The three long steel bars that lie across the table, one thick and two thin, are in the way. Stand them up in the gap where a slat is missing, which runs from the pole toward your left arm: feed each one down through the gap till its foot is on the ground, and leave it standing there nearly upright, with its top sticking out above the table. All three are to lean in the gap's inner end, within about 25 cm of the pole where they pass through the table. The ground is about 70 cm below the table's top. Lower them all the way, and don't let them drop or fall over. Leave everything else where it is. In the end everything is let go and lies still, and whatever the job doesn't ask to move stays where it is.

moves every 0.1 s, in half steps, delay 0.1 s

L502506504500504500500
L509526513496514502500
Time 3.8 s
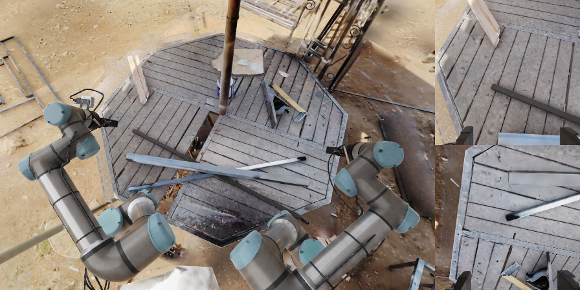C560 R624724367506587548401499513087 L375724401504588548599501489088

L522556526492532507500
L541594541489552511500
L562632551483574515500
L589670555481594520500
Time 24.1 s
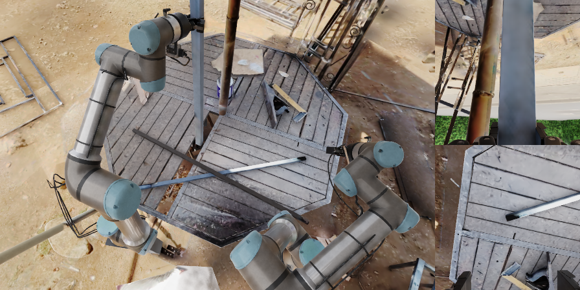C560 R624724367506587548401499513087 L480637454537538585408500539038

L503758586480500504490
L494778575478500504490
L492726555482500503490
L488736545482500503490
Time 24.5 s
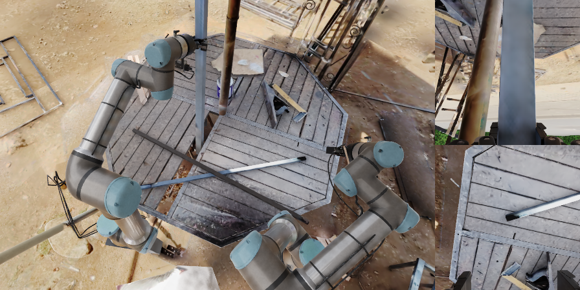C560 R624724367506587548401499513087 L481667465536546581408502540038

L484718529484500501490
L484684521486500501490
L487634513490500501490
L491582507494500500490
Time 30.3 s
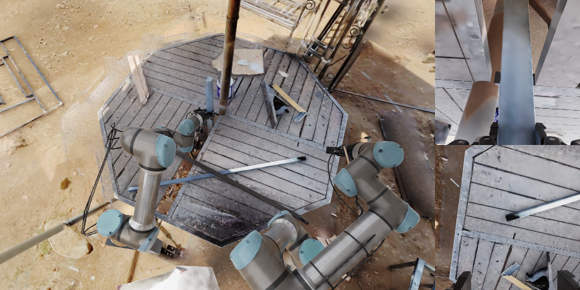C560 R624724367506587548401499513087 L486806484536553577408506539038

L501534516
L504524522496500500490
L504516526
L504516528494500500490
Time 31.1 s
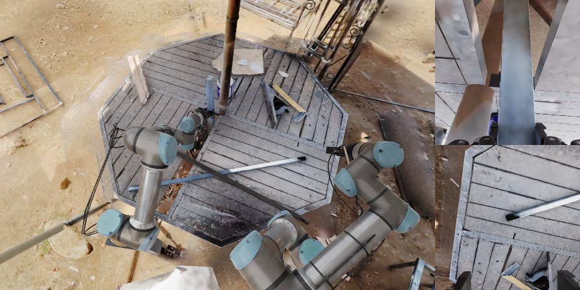C560 R624724367506587548401499513087 L486810489537554576408508539038

L501516518494500500490
L501516516
L501516514
L501516512494500502490
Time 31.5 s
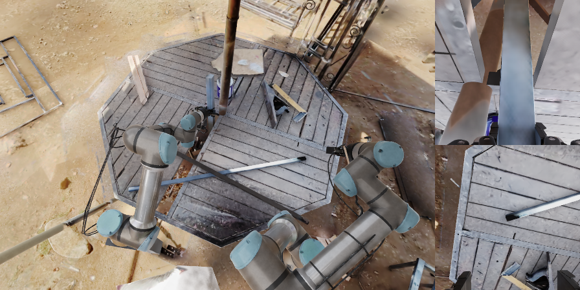C560 R624724367506587548401499513087 L487810491537556575408508539038

L501516510
L501516508
L501516508
L501516508
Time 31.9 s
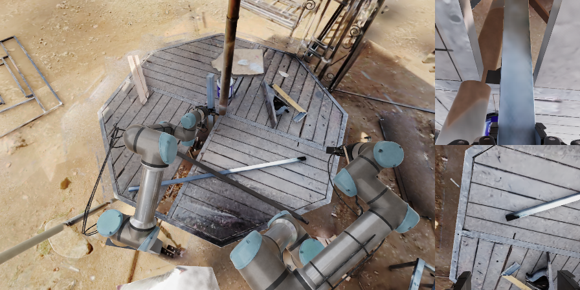C560 R624724367506587548401499513087 L487810493536556574408508539038

L500516506
L498516506496500500490
L498516506
L498516506
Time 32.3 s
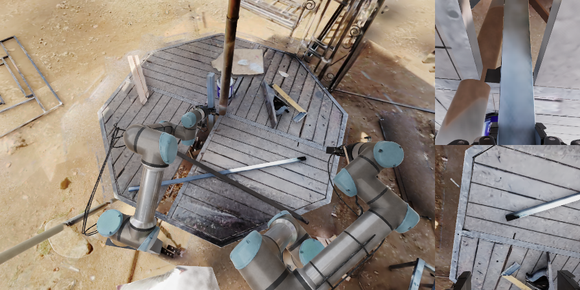C560 R624724367506587548401499513087 L487810494536557574408508539038

L500516506494500500490
L500516506
L500516506
L500516506
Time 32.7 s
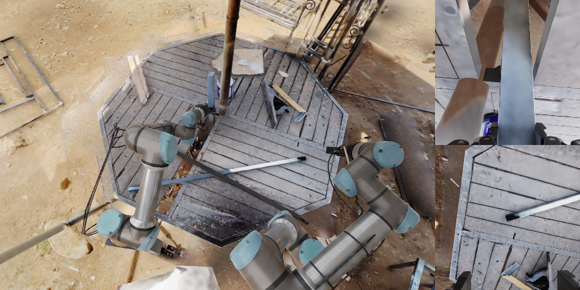C560 R624724367506587548401499513087 L487810495536557573408509539038

L500516504
L500516502
L500516500
L500516498
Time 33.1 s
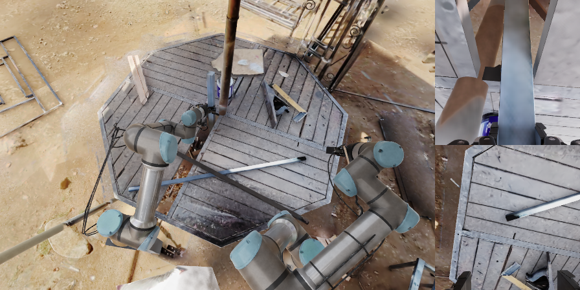C560 R624724367506587548401499513087 L488810496536558573408509539038

L500514498
L500514496
L500514496
L500514496
L500514496
L500514496
L500514496
L500514496
L500514496
L500514496
L500512496496500502523
L500512496496500502523
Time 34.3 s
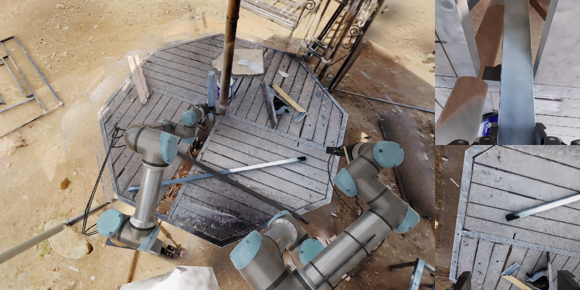C560 R624724367506587548401499513087 L488810496536558573408509539038

L500512496496500502523
L498510496496500502523
L500506496498500502521
L500502498500500500505
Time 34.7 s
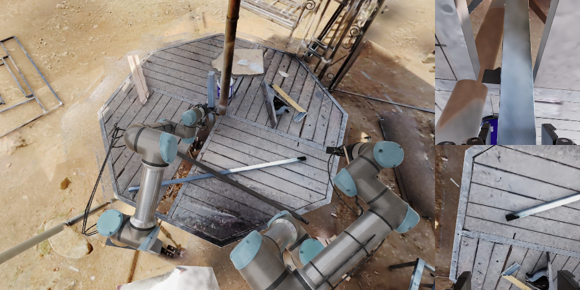C560 R624724367506587548401499513087 L487811496536559572408509539058

L497490492
L493480485
L490470481
L488460477
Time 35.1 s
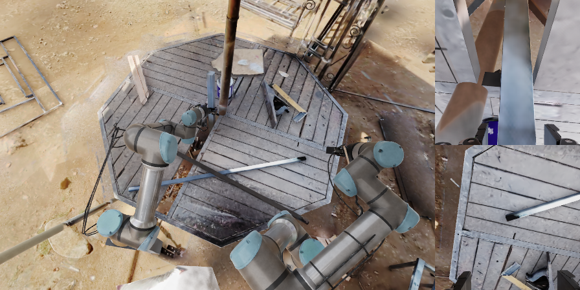C560 R624724367506587548401499513087 L487811495536560572408509538061

L486458475
L484456475
L484456473
L484456473
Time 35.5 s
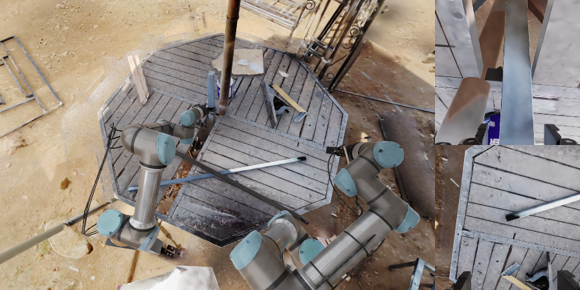C560 R624724367506587548401499513087 L486807492536559572408509539061

L488464479
L491474487
L495482492
L496488496
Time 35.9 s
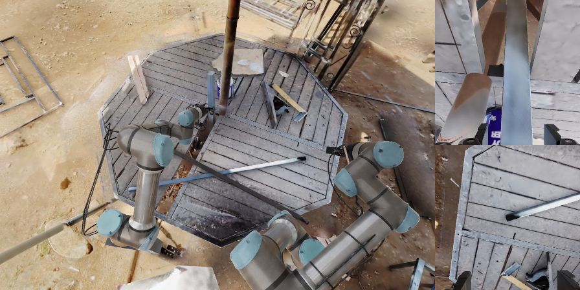C560 R624724367506587548401499513087 L484803489536559572408509539061

L498492498
L498494500
hold
hold
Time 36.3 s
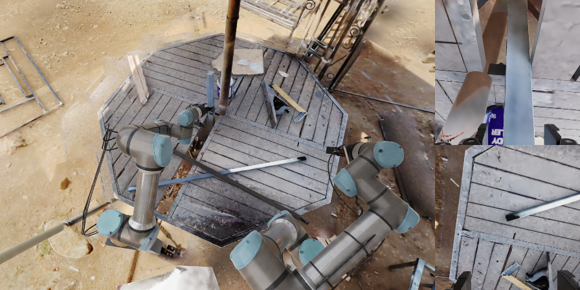C560 R624724367506587548401499513087 L484802489536559572408509539061

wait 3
L498504498498500500500
L489506491490494497500
L476512478477486492500
L459518459461476485500
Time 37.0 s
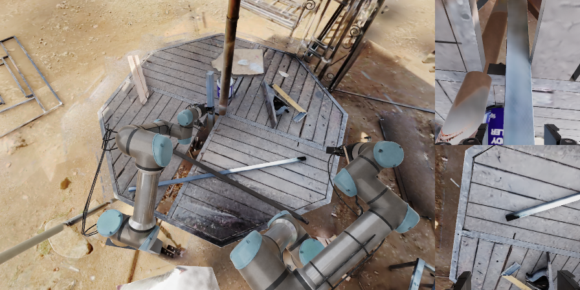C560 R624724367506587548401499513087 L484802489536560572408510538061

L441526436446464478500
L425532414432454475500
L411536387420442472500
L401538359411432471500
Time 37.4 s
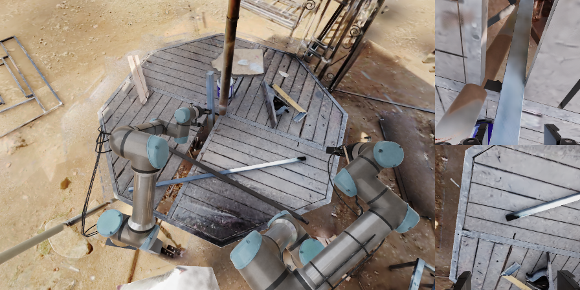C560 R624724367506587548401499513087 L477805482532571563405523522061

L392538332405422471500
L388536306404414476500
L387532286402408480500
L392526272405406485500
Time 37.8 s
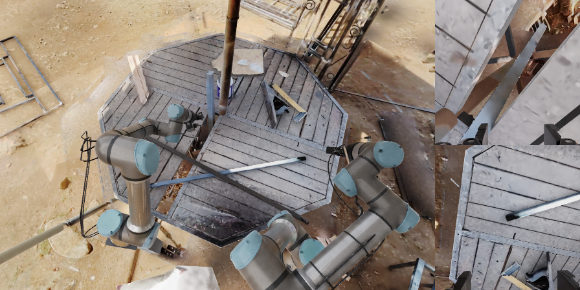C560 R624724367506587548401499513087 L465809464526588541408535481061

L397520265407406491500
L407514269413410495500
L419508282422418500500
L432504303432428503500
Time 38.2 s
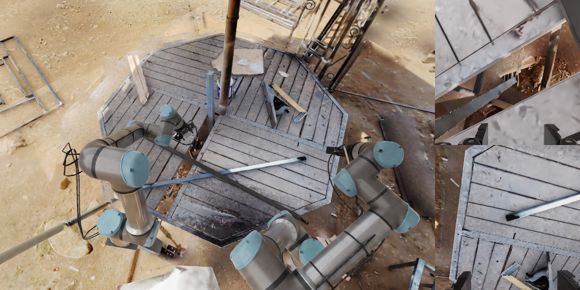C560 R624724367506587548401499513087 L452812437520597513426523437061

L447500336444440504500
L462498377460456503500
L476498420474472502500
L486500453484484501500
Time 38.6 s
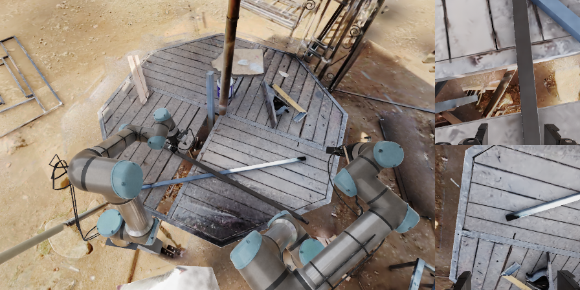C560 R624724367506587548401499513087 L445812416518598494445505416061

L492500477492492501500
L497500488496496500500
L498500494
L500500496
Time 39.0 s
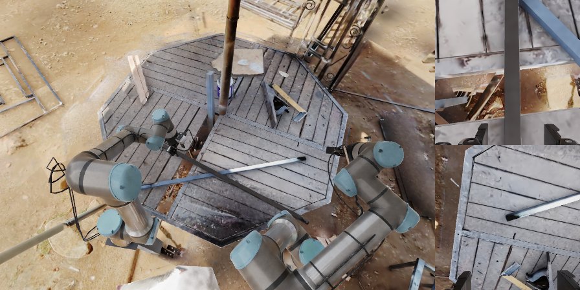C560 R624724367506587548401499513087 L444812412518598490450500414061

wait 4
L500526504
L503574508
L503598510
L503590508
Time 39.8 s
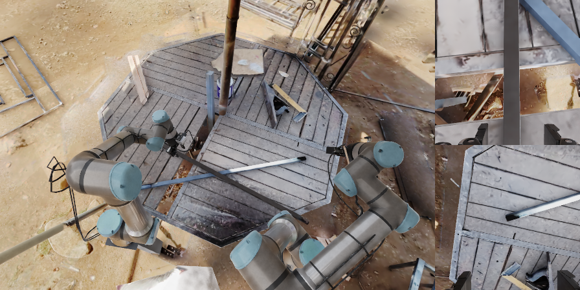C560 R624724367506587548401499513087 L444815412518598490450500413061

L502564504
L502538502
L500520500
L500510500
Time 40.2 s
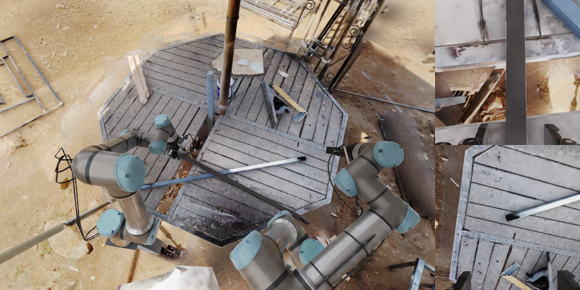C560 R624724367506587548401499513087 L444823413518598490450500413061

L500506500
hold
hold
hold
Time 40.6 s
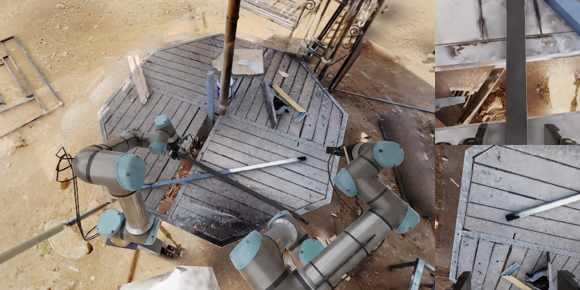C560 R624724367506587548401499513087 L444824413518598490450500413061

hold
hold
L500498500500500500460
L500498500500500500460
L500498500500500500460
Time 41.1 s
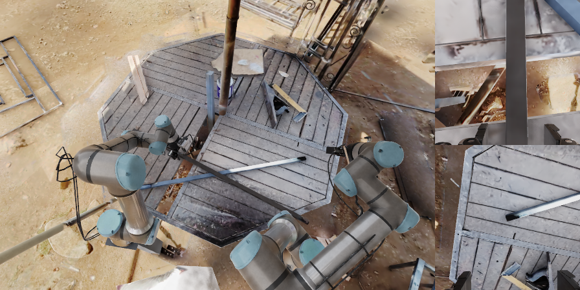C560 R624724367506587548401499513087 L444825413518598490450500413061

hold
L500498500500500500460
L500498502500500500466
L500498502500500500479
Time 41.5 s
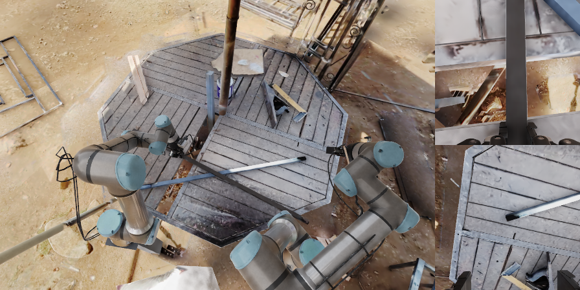C560 R624724367506587548401499513087 L444825413518598489450500413021

L500498502500500500479
L500500502500500500479
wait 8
L503482516506502498490
L506432556521508492490
L511350613543518483490
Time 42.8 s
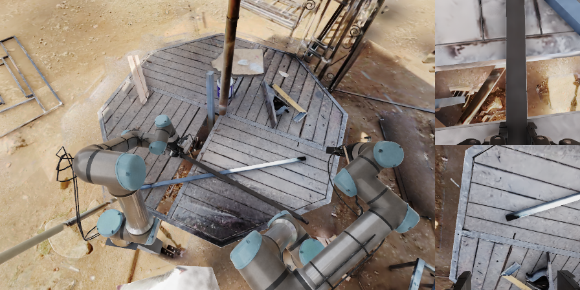C560 R624724367506587548401499513087 L444824414518598490450500414022

L512244672570530474490
L510270650563528479490
L505318610549522484490
L500250620565528485490
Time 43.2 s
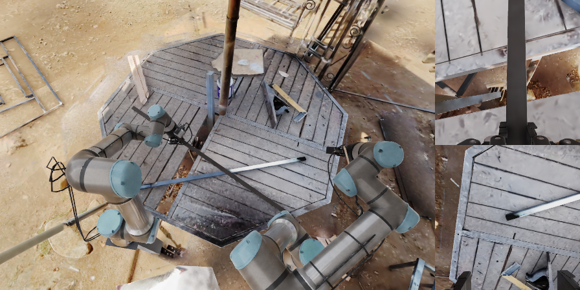C560 R624724367506587548401499513087 L446803430526596509443523421022

L499302588551522488490
L491186609579532488490
L490244581565526491490
L492300557550520494490
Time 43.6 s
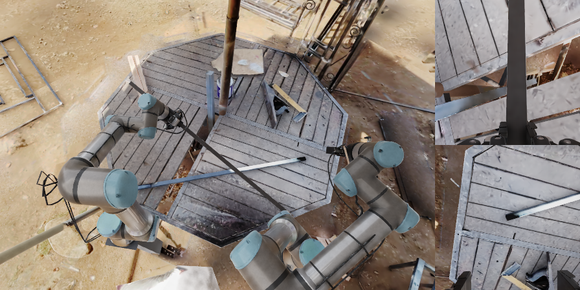C560 R624724367506587548401499513087 L445776442533590528437544435022

L486214549570528498490
L489272533556522500490
L480160522585532505490
L483228509567526505490
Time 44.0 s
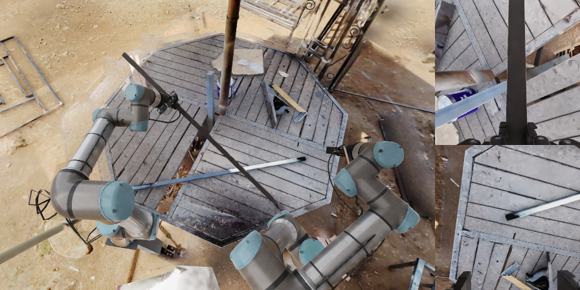C560 R624724367506587548401499513087 L444747449539580546432559456022

L486292503550518504490
L484236479565522509490
L488296479551518508490
L484230453567522513490
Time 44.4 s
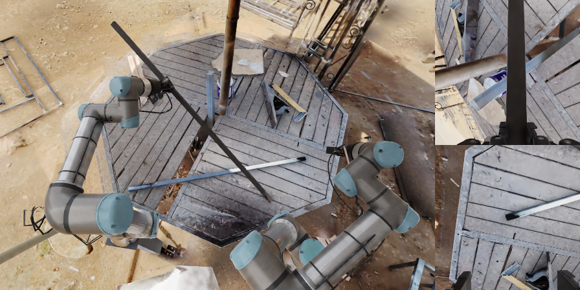C560 R624724367506587548401499513087 L442716450543566561428566479022

L489290457553518512490
L489274441557518516490
L491310442549514514490
L494360454537510511490
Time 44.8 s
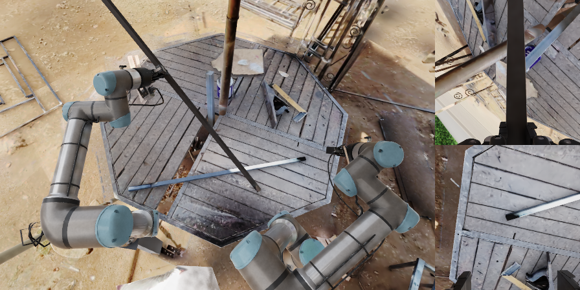C560 R624724367506587548401499513087 L441689445545553572424565501022

L497408468525506506490
L498448480514504503490
L499472488508502501490
L499482492
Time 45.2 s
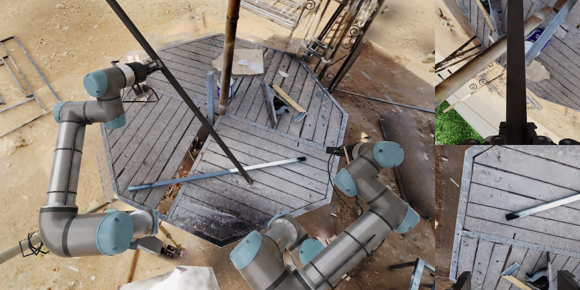C560 R624724367506587548401499513087 L440676441546545576422561511021

L500488494
L500492496
L500496498
hold
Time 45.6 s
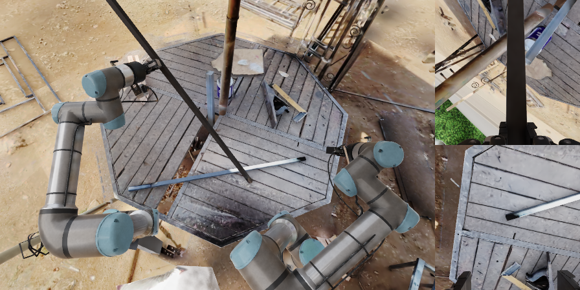C560 R624724367506587548401499513087 L440675441546544577422561512021

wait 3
L508496501500502500490
L534480501502508504490
L572454502507520509490
L622426498513532515490
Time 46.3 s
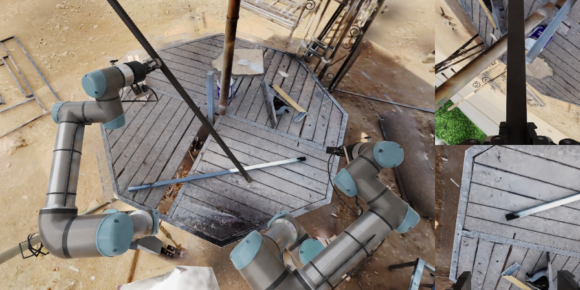C560 R624724367506587548401499513087 L441673440547544577422561513021

L672400490522546518490
L721376475528558524490
L685400475524548518490
L715388457528554520490
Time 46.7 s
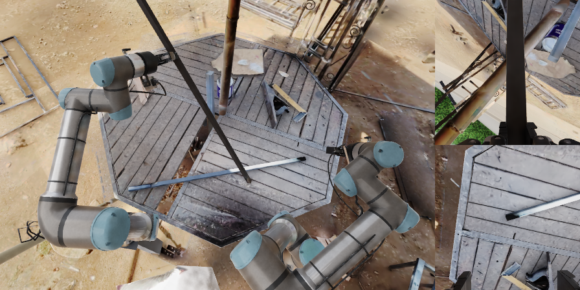C560 R624724367506587548401499513087 L460662439556541571421553531021

L745380430534562521490
L702404438527550518490
L736394409533558517490
L675424428525544512490
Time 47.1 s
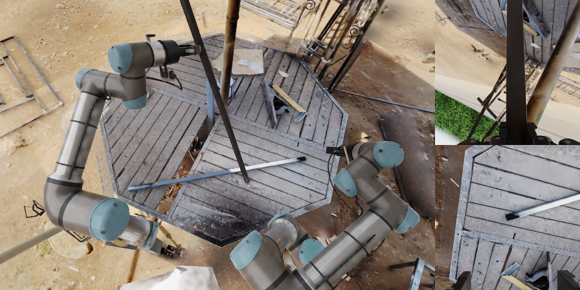C560 R624724367506587548401499513087 L486648433569538562427541555021

L712412393531552514490
L741406356537560513490
L699424376531550512490
L718420340535556511490
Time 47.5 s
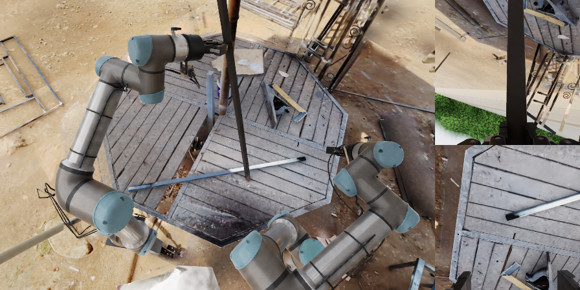C560 R624724367506587548401499513087 L511637421579535551439529574021

L657444379525540508490
L674442346531546508490
L680442319533550505490
L645454350526542504490
